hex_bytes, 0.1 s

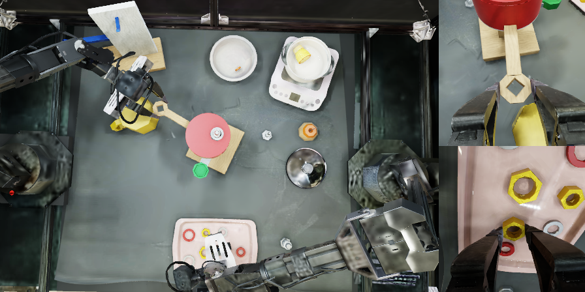R 22 838 -215, 2 100 1, -25 -1 97, 24. L -139 745 157, 64 65 -41, -53 -1 -85, 36. Camera 860, 1 100 9, 100 -1 0

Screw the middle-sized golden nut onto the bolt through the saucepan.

80D84F73C7FB801760FFF800800800802802809FFF
